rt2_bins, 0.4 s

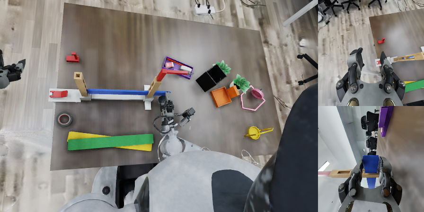R 395 -55 76, 100 0 -1, -1 1 -100, 44. L 434 490 270, 82 -16 -56, -19 -98 0, 47. Camera 141 208 875, 24 -26 -94, -6 -96 26

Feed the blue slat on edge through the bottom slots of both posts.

0 128 137 128 128 128 128 255 128 128 128 128 128 128 156
